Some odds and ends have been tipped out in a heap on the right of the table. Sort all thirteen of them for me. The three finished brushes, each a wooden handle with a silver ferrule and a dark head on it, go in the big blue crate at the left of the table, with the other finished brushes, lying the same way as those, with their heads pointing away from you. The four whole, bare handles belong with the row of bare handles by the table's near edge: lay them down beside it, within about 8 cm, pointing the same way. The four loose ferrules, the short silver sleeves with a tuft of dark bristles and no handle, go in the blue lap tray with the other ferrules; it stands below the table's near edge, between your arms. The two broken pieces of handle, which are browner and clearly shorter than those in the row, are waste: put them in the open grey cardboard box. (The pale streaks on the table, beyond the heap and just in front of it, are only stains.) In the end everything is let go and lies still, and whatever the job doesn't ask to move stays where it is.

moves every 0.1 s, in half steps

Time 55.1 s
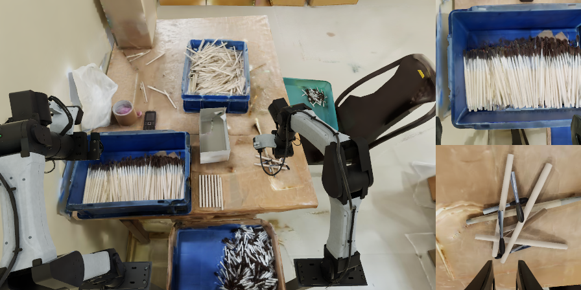C557 R556715377498600503498497600019 L410650344498588547600500504098

R505516492490496497500
R505516492490498497500
R505514490490500497500
R505508492494500499500
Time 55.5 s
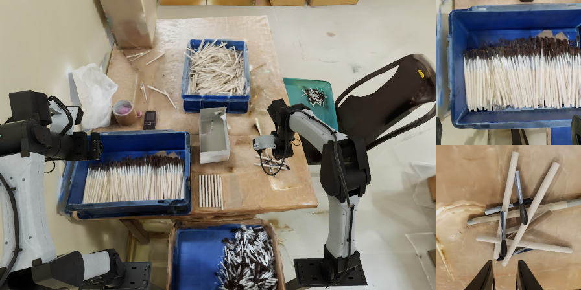C557 R557717377499600500497500600019 L410650344498588547600500504098

R502500496
hold
hold
hold
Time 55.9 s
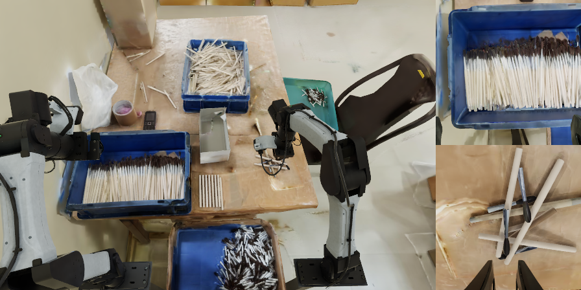C557 R557717376500600499497501600019 L410650344498588547600500504098

hold
R494516497500500500505
R490532495500500500505
R488554495500500500505
R491574493
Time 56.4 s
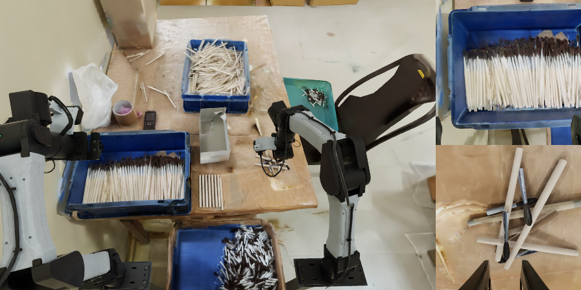C557 R557720376500600499497501600025 L410650344498588547600500504098

R490570495
R490556499
R490540503
R490534503
